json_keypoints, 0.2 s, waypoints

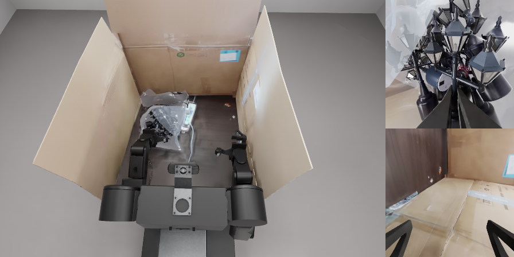R 371 -235 194, 93 -2 -37, 37 0 93, 99. L 477 200 55, 77 -15 -63, -64 -3 -77, 7. Camera -139 -39 1207, 49 2 -87, 2 -100 -1
{"right": {"points": [259.8, -232.4, 238.9, 349.1, -234.4, 139.1, 393.3, -234.7, 249.7]}, "left": {"points": [385.3, 218.2, 129.5, 468.6, 199.8, 44.0, 486.0, 200.8, 65.1]}}

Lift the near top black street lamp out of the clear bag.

{"left": {"points": [384.8, 217.1, 126.0, 470.0, 198.7, 43.0, 482.8, 199.4, 58.4]}}
